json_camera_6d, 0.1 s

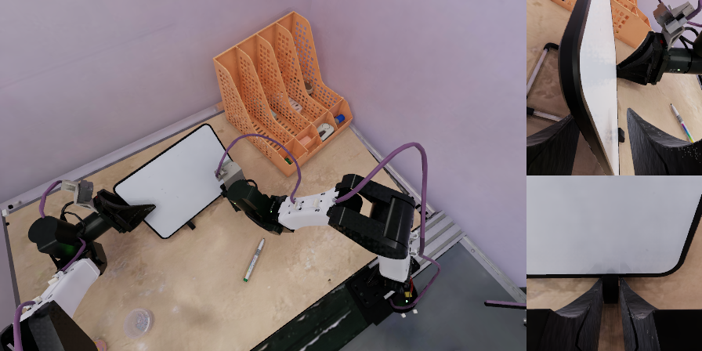R -103 48 778, -59 -38 71, 74 -62 28, 14. L -315 74 660, 73 -62 29, 59 34 -74, 42. Camera 740, -1 -43 -90
{"right": {"position": [-0.103, 0.048, 0.778], "rotation": [-0.333, -0.688, -0.644, 0.735, -0.617, 0.279], "gripper": 0.014}, "left": {"position": [-0.315, 0.074, 0.660], "rotation": [-0.356, -0.710, -0.608, 0.585, 0.338, -0.737], "gripper": 0.042}}

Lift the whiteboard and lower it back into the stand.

{"right": {"position": [-0.103, 0.048, 0.778], "rotation": [-0.333, -0.689, -0.644, 0.736, -0.617, 0.280], "gripper": 0.000}, "left": {"position": [-0.318, 0.073, 0.658], "rotation": [-0.397, -0.727, -0.561, 0.563, 0.290, -0.774], "gripper": 0.060}}
